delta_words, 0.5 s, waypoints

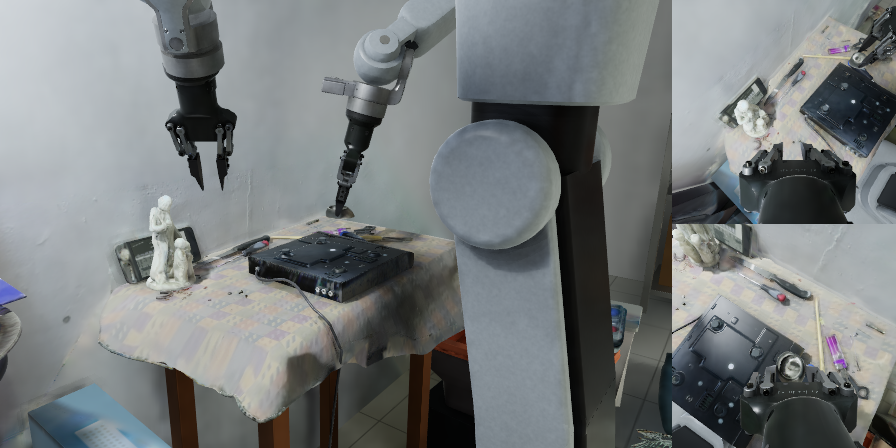R 6 262 1038, -25 97 3, 10 -1 100, 45. L -183 162 789, -1 91 42, 100 0 3, 28. Camera 352, 0 27 96, 100 0 0

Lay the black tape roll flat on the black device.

R left 10 down 6 near 78 cw 8 close 14 L right 0 tipaway 0 open 1
